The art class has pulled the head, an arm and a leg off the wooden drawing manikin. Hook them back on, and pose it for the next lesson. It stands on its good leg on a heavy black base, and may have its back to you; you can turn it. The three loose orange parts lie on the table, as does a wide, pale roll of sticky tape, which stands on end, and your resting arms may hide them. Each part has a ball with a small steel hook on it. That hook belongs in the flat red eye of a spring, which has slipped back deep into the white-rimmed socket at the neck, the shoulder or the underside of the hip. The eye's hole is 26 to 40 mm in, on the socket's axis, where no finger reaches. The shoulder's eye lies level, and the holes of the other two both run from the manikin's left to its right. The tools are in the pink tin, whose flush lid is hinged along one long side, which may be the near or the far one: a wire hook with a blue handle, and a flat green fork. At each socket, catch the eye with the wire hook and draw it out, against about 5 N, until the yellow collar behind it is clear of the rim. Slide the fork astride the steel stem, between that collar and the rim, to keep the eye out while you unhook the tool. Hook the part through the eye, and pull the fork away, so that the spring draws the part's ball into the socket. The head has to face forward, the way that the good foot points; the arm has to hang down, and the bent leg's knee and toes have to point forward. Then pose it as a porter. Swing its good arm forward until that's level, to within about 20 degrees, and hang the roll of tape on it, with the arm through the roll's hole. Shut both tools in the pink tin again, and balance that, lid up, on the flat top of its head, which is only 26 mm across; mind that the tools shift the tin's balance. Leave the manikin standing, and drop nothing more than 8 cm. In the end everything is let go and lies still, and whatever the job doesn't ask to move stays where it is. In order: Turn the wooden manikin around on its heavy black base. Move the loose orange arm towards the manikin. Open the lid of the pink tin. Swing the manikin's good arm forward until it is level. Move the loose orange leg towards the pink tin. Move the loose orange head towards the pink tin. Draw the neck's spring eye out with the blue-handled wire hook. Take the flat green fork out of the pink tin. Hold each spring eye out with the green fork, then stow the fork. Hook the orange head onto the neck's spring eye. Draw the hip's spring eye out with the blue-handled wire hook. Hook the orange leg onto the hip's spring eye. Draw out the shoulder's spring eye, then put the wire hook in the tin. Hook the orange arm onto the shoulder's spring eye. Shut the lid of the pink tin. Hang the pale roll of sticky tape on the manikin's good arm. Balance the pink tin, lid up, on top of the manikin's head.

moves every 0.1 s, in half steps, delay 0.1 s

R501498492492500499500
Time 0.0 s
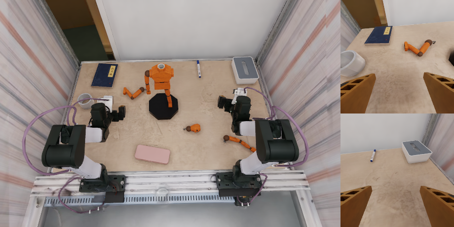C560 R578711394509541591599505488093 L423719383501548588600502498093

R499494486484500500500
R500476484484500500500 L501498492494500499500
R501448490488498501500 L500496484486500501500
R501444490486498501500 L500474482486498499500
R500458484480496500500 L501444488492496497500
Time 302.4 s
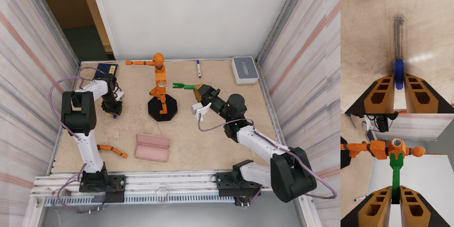C560 R521666374427497569501400496013 L424732379500600497597499478015

L573398477499492454490
L583386474501490446490
L587384470502490442490
L590384469502488440490
L590386467500488440490
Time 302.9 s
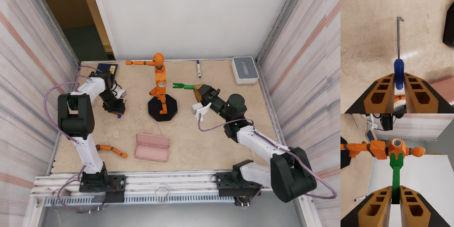C560 R521666374427497569501400496013 L434722374523597493595476482015

L590386465500488440490
L590388463498490438490
L591390459498490438490
L591392455496490437490
L589394453494490437490
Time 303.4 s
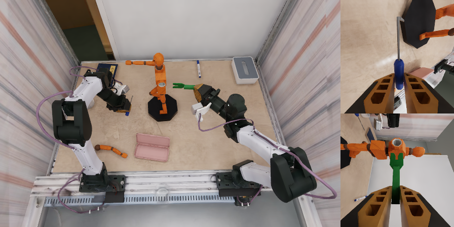C560 R521666374427497569501400496013 L448708369552585495585448488015

L589392457494490437490
L587390458496490435490
L584388460496490435490
L584384466501488434490
L581384474502490436490
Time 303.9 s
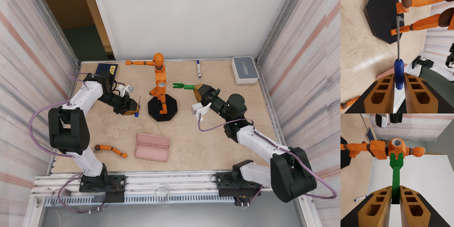C560 R521666374427497569501400496013 L463695361577564494564423498015

L579384476504490436490
L568392479506494442490
L560398480507494446490
L550406483511496453490
L544412484512498457490
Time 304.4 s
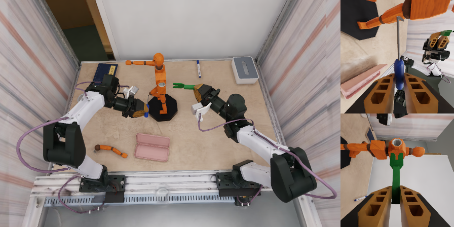C560 R521666374427497569501400496013 L474685355590543498543410506015

L537414488512500461490
L533416489514502463490
L529420487513502467490
L528420485515504467490
L526420484517504470490
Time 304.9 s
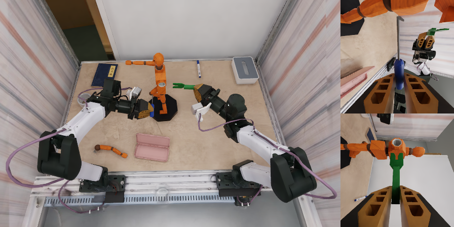C560 R521666374427497569501400496013 L480680353595531501531405509015

L524422484517504470490
L522422482517504472490
L520422480519504472490
L518420480519506472490
L518422480521504472490
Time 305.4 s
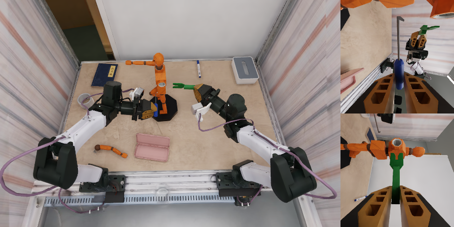C560 R521666374427497569501400496013 L484676351598521503521403511015

L518422480521504472490
L518424478521504472490
L516422479521502472490
L516422481523500474490
L514426483522500476490
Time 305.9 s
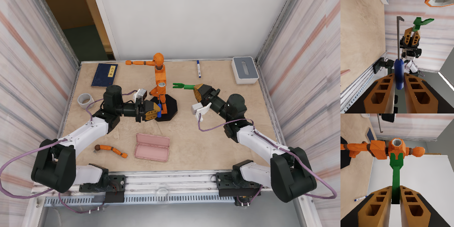C560 R521666374427497569501400496013 L488673349599512502511401513015

L512428485522498476490
L509436489522498480490
L507444495520498482490
L503448506519496486490
L501458512517496488490
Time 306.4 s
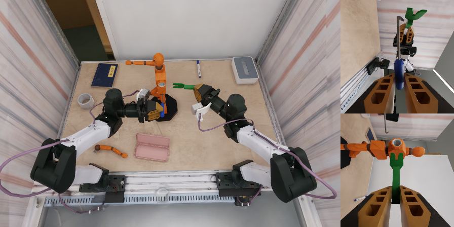C560 R521666374427497569501400496013 L491669347600504502504401512015

L500466518515496491490
L498466516515496491490
L498460516517496492490
L496454520519496492490
L498454524521494492490
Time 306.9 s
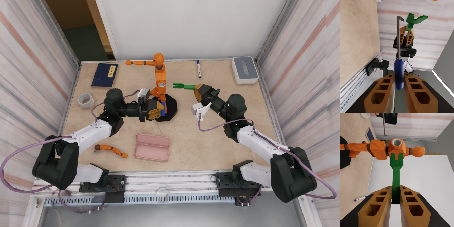C560 R521666374427497569501400496013 L491671349600504503503401515015

L498452524521496492490
L496450518521496492490
L497450514523496492490
L495450512523496492490
L495450512523496492490
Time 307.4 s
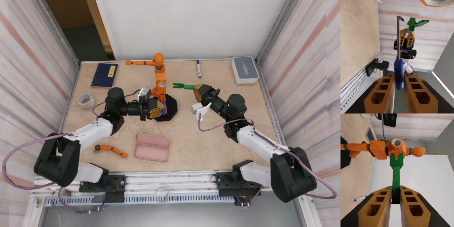C560 R521666374427497569501400496013 L492671350600504504504401515015

L495450512523496492490
L495456510521498492490
L493468505517498494490
L496478500513498495490
L496486496508500497490
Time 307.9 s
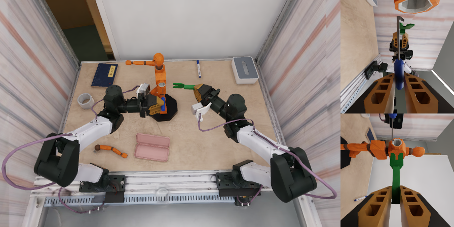C560 R521666374427497569501400496013 L491666352600501505501400509015

L498490496
L498492496
hold
hold
hold
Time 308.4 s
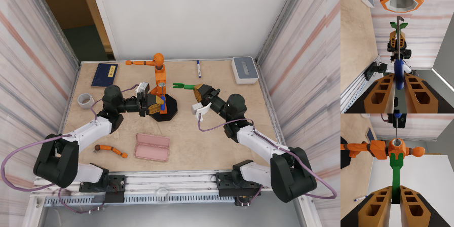C560 R521666374427497569501400496013 L491664352600500505499400505015

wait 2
L500502504
L499502510
L501502514498498502490
L502502516
L502506518
L502512520494498501490
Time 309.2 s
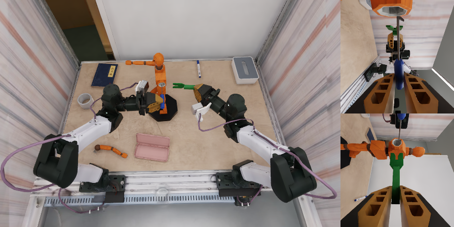C560 R521666374427497569501400496013 L491663353600499506499400503015

L502520522490498503490
L504528522487498505490
L506530525487498505490
L503530526487498505490
L503528526487498505490
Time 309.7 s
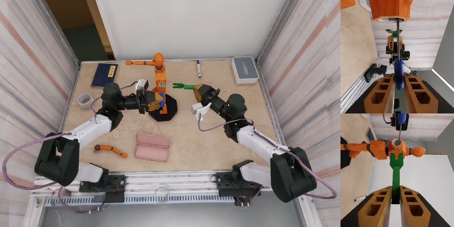C560 R521666374427497569501400496013 L491663355600499507499400503015

L503524526490498503490
L504522520490498503490
L505522515490500503490
L505520513492500503490
L505518511492500503490
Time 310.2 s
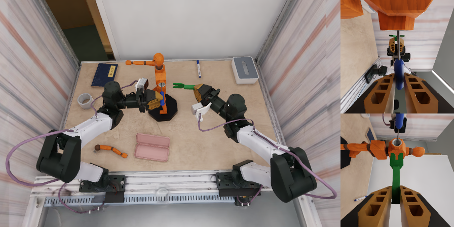C560 R521666374427497569501400496013 L491664357600500508499400504015

L505520511492500503490
L505522511490500503490
L503520508492500503490
L501514506494500501490
L500506502
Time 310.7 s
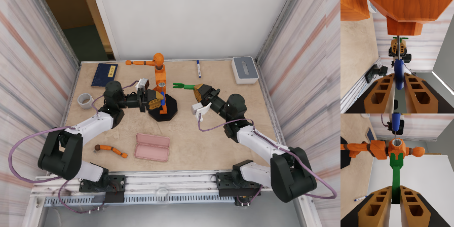C560 R521666374427497569501400496013 L491666358600501508500400507015

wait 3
L499500506
L501500512498498500490
L500500516
L500500516
L498500518498498502490
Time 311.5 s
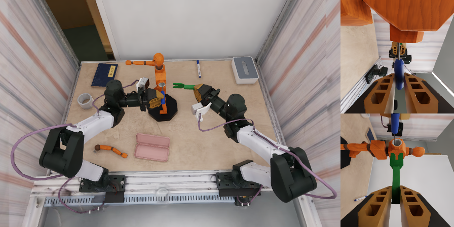C560 R521666374427497569501400496013 L491666360600501508500400507015

L498500518
L499502512
L502504504
L502506500
hold
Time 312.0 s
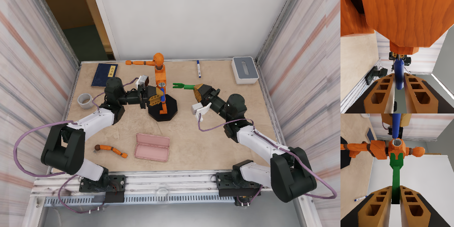C560 R521666374427497569501400496013 L491666363600501510501400508015

L500498498500500500490
L500492498502500498490
L500488498
L500484498506500499490
L500484498506500499490
L500486496
L500490496
L500490496
L500490496
L501490494
L501492494
L501492494
L500492496
L500492496
L500492496
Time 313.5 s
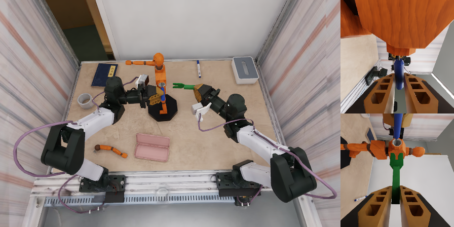C560 R521666374427497569501400496013 L491665363600501510500400507015

L500492496
L500494498
L500494498
L500496500
L500496500
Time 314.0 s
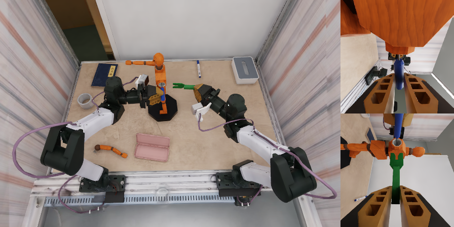C560 R521666374427497569501400496013 L491664363600501510500400507015

L500496500
L500496500
L500496500
L500496500
L500496500
L498496500
R494500499500498500490 L501496494
R486500499500496500490 L501496488
R480498496498494500490 L502496484502502498490
R478496498500494500490 L500496480
R478492500500494500490 L501498468
R478490502500494500490 L500498456504506498490
R480488504 L503500448504508498490
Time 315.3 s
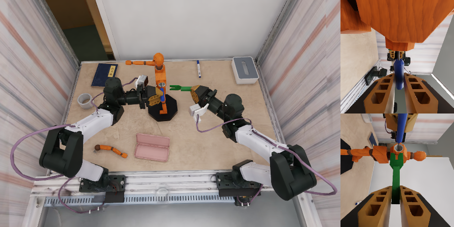C560 R517667373425498566501400498013 L491664361599501511501400508015

R483488504502496500490 L501502446504510498490
R485492505 L500504444504512498490
R487492505 L500504444504512498490
R489490505502498500490 L499504448504512498490
R493488505 L500504458504512498490
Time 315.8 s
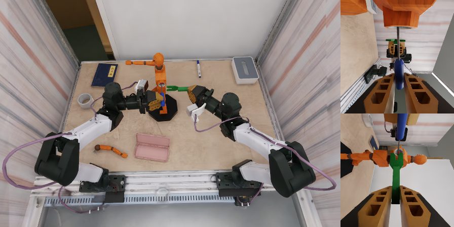C560 R514667373423499564500400499013 L491664356599501510500400507015

R495488508 L500504460504512498490
R493490505 L498504460504512498490
R491488505502498500490 L498504456504512498490
R491488505 L499504454504512498490
R493488505 L498504458504512498490
